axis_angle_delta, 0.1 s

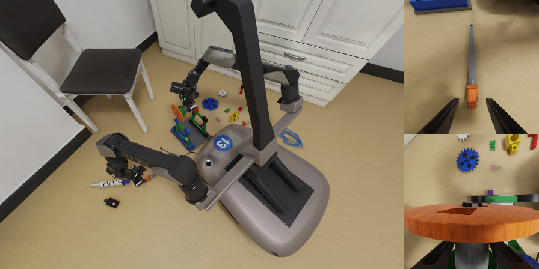R 382 -3 254, 24 -1 -97, -97 7 -24, 46. L 291 446 62, -5 -31 -95, -99 14 1, 45. Camera -182 429 1061, 38 -38 -85, -71 -71 0

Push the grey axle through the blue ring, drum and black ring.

right position: 0.0 0.1 -0.7; rotation: 0.94 0.33 -0.09 0.4; gripper: 0.0
left position: 0.0 0.0 0.0; gripper: 4.4
